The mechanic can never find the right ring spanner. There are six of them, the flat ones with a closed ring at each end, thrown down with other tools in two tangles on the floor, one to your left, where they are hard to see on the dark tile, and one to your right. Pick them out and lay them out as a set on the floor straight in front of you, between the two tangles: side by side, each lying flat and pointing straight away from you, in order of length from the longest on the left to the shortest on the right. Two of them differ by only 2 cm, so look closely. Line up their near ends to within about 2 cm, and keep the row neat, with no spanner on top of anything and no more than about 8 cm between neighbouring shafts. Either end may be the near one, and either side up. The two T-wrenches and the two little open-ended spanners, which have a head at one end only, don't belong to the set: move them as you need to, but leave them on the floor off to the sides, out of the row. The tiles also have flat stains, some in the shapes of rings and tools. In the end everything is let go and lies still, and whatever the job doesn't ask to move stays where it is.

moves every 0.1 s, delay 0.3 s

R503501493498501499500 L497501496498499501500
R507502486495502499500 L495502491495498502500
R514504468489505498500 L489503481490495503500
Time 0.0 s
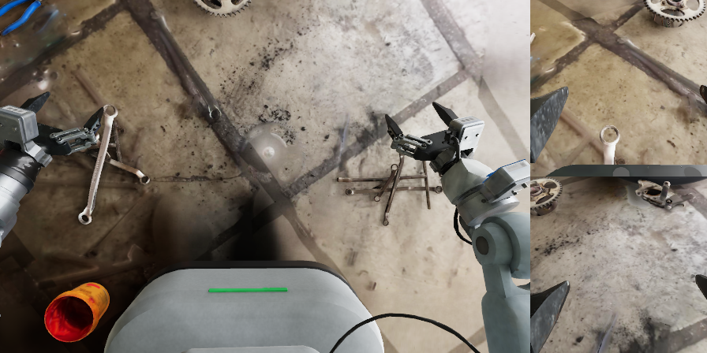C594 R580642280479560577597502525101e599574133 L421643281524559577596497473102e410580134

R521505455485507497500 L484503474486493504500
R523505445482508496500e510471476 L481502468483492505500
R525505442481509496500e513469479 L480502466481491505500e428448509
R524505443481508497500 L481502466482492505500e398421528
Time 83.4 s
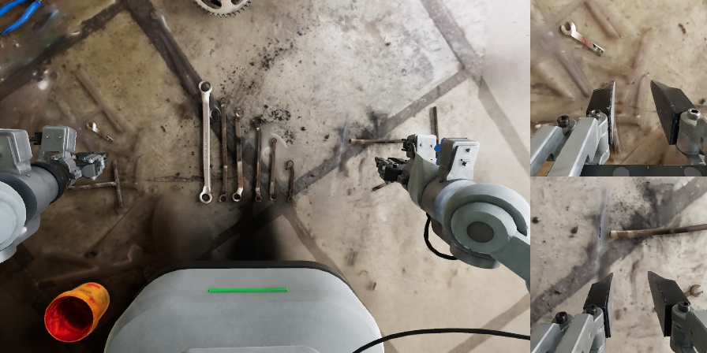C594 R577662253500596528600500499030e635543180 L420662255501596528600500498030e365542180

hold
hold
hold
hold
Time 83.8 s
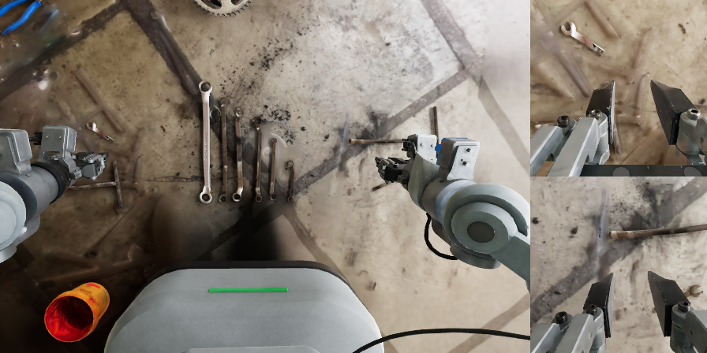C594 R577662253500596528600500499030e635543180 L420662255501596528600500498030e365542180

done
